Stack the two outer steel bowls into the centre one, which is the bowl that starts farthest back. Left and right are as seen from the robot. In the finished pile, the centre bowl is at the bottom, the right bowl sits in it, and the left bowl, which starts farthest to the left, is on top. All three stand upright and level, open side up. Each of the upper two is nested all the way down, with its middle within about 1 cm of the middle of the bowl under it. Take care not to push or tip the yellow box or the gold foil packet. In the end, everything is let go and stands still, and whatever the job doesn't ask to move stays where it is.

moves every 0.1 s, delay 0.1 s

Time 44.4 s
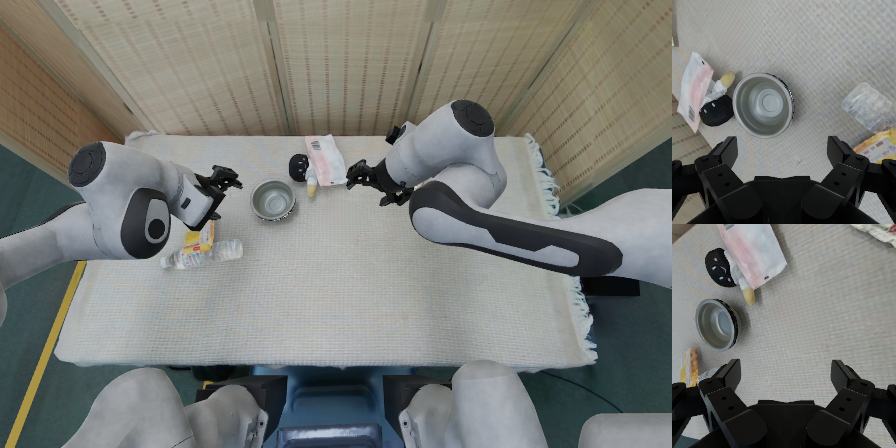C568 R518669338460591511587542474085e618583245 L436673334526592531440540431085e404562214

hold
hold
hold
hold
hold
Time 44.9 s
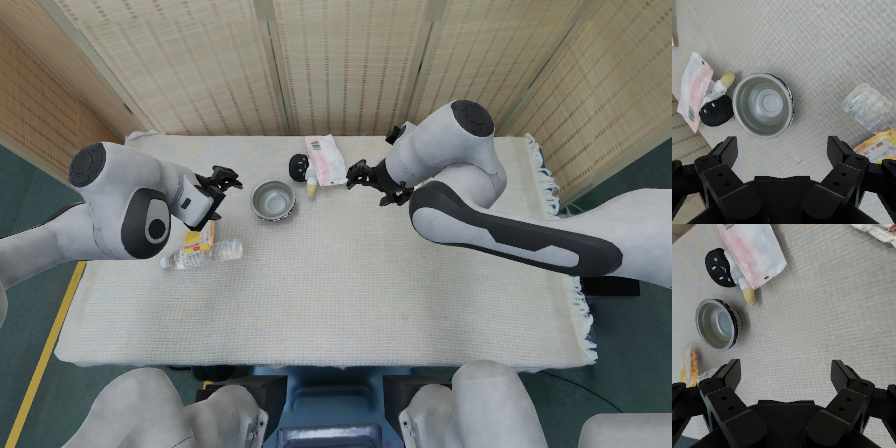C568 R518669338460591511587542474085e618583245 L436673334526592531440540431085e404562214

hold
hold
hold
hold
hold
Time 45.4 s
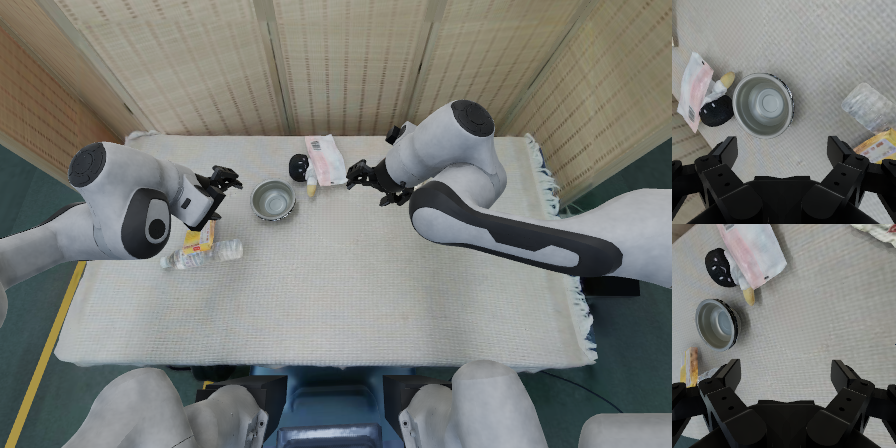C568 R518669338460591511587542474085e618583245 L436673334526592531440540431085e404562214

done
